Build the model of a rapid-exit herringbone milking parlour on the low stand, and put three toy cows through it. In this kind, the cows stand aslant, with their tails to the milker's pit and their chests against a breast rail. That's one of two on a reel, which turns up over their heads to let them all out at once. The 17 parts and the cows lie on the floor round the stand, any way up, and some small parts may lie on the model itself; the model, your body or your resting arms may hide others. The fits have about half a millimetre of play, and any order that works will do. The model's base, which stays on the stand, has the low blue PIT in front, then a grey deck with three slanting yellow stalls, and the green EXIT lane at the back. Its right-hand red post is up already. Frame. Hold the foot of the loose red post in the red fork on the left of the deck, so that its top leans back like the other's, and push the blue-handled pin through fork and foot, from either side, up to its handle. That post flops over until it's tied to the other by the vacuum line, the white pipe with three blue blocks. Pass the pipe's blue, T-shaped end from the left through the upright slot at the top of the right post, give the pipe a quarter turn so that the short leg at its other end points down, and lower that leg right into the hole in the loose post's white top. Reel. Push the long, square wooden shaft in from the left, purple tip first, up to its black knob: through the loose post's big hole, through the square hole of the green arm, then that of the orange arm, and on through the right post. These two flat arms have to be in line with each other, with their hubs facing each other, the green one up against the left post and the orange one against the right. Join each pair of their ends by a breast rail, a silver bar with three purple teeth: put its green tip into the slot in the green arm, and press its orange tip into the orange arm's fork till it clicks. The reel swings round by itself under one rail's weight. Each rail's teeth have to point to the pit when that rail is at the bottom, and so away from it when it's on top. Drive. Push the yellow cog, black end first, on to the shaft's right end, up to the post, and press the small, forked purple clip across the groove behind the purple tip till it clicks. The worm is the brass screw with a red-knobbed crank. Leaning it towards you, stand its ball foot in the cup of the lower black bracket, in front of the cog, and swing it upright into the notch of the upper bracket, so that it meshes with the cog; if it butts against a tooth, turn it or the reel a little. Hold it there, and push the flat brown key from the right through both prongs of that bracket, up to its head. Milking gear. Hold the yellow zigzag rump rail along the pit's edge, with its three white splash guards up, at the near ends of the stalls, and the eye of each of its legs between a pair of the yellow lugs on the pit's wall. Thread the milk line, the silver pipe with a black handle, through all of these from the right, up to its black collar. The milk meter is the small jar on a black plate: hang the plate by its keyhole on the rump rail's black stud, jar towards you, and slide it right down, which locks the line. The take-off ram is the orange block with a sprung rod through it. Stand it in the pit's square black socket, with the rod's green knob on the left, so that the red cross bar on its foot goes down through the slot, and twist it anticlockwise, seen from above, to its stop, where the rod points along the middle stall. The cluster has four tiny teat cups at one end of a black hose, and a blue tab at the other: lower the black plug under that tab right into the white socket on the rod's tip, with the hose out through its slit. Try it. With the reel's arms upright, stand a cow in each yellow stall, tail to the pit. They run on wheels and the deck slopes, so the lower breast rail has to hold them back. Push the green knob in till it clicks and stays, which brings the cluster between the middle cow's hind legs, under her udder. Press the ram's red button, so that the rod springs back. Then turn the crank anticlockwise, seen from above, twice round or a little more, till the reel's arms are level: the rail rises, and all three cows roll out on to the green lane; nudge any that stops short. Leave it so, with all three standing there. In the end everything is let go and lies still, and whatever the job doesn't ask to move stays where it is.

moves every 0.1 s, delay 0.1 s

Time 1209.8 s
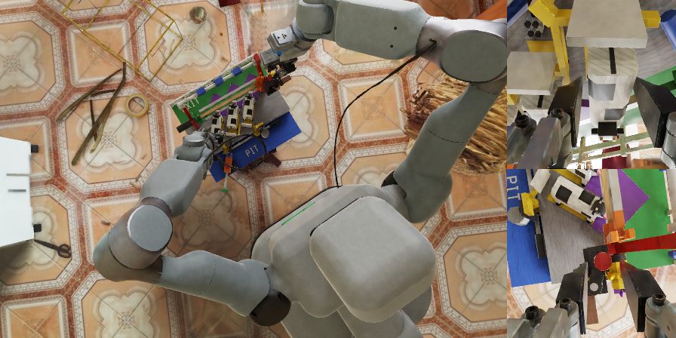C587 R510753337470594486460501591026e597634309 L465790303511590542401506512038e442645224

R497508497
R498506497
R499503498
R499501498
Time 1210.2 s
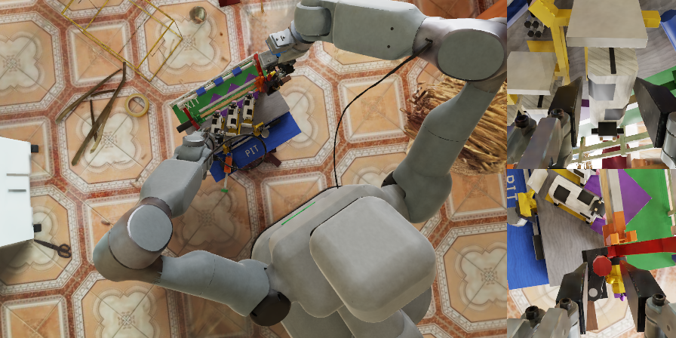C587 R510755337470594486460501591026e596635309 L465790303511590542401506512038e442645224

R499501498
R499500498
R499500498
hold
R500500499500500500474
R500500499500500500474
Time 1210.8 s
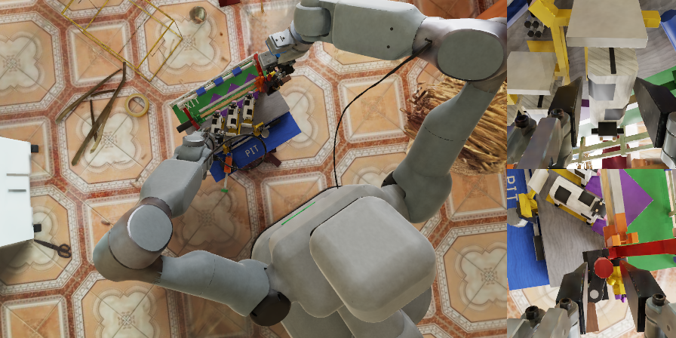C587 R510756337470594486459501591021e596635309 L465790303511590542401506512038e442645224

R500500500500500500485
R500500501500500500488
R500500501500500500488
R500500500500500500488
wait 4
L498491496
L497482492
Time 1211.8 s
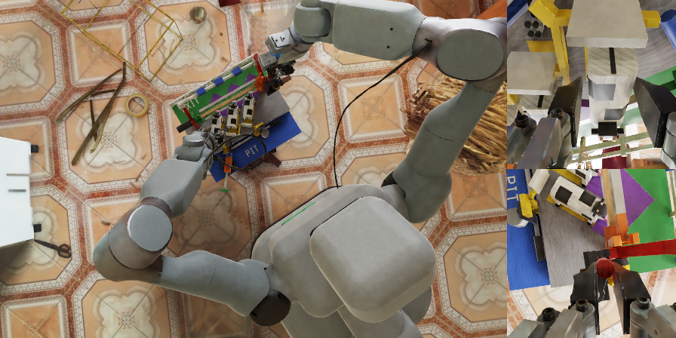C587 R510756337470594486459501591012e596635309 L465789303511590541401506512038e442644223

L495477491
L495477490
L496486494
L498495498
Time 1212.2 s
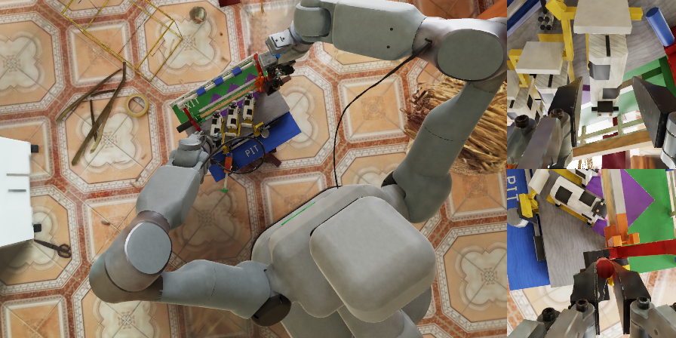C587 R510756337470594486459501591012e596635309 L464781300511590542401506512038e443639217

hold
hold
hold
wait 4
L498497489500500499463
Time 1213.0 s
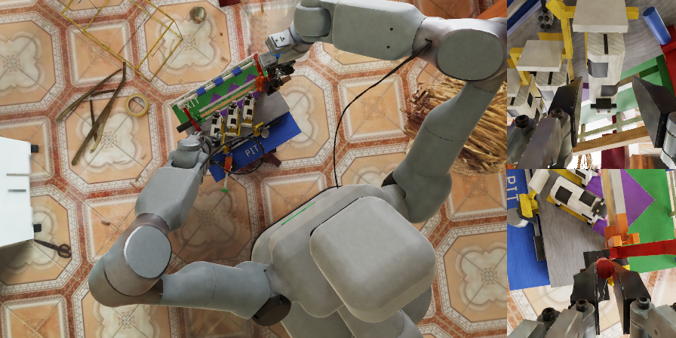C587 R510756337470594486459501591012e596635309 L464780299511590542401506512038e443638216

L497493479499500498463
L497492471499500497474
L497491468499500497493
L496493464498500497500
